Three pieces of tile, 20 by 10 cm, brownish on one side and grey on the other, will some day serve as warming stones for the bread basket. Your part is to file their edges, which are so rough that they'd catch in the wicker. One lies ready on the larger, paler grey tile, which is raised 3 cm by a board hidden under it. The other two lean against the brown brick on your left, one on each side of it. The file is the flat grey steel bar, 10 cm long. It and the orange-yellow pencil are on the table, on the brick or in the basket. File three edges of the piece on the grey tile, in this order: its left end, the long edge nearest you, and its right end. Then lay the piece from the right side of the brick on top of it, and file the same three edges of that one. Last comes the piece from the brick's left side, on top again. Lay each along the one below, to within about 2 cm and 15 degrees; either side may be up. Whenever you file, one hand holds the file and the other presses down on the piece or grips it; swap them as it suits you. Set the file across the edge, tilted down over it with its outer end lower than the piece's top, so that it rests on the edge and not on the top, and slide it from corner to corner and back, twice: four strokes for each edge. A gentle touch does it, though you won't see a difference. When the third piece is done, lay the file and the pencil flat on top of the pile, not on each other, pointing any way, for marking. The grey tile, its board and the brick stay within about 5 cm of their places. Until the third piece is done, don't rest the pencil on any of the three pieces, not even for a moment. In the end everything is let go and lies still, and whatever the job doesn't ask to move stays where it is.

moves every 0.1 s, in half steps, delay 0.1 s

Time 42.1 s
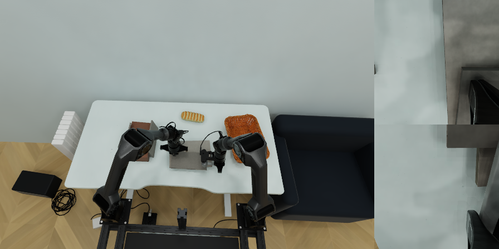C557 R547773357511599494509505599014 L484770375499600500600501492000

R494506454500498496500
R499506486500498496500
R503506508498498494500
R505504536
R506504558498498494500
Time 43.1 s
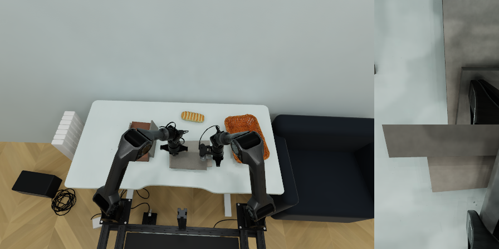C557 R547773369515599495511504599014 L484770375499600500600501492000

R507504536495496492500
R502504506496494494500
R499502484498494494500
R497504456498494494500
R495506434498496494500 L502504500
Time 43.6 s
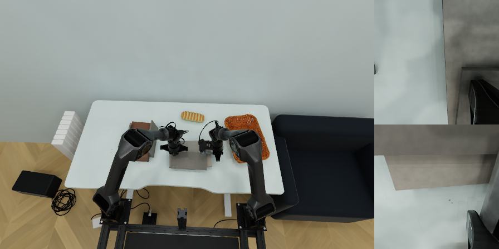C557 R548772374518598494510504599014 L484770375499600500600501492000

R490508417498496496500
R489508411
R489506413498496496500
R490506419500496494500
R491504438500498494500
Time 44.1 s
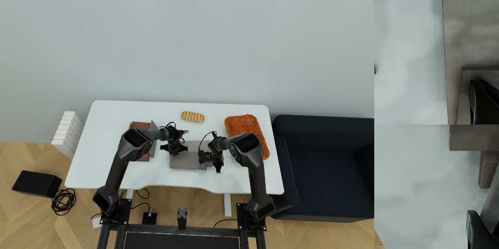C557 R547773357521597492509506599014 L484770375499600500600501492000

R494506454
R498486474
R499466486500498498500
R500470494
R500482494
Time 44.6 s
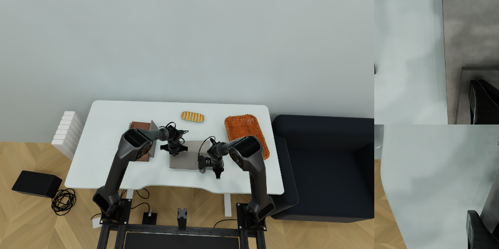C557 R547770351523597494510504599014 L484770375499600500600501492000

R499496492496496496500
R499498492
R498498494
R496500496
R496500498
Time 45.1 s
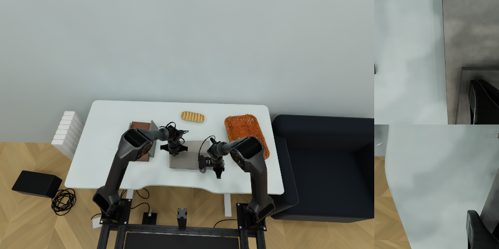C557 R547768350524597493510505599014 L484770375499600500600501492000

hold
hold
hold
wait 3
R510496497502522502500 L504484502502502498500
R518488497504542504500 L504464502
